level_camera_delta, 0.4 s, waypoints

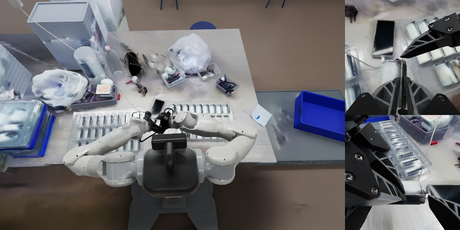R -121 1086 493, -73 64 23, 31 2 95, 78. L -137 1076 490, 24 84 48, 94 -9 -32, 6. Camera 1232, -1 89 46, 100 2 0

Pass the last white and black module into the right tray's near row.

R496502500500500500461 L500500500500500500494
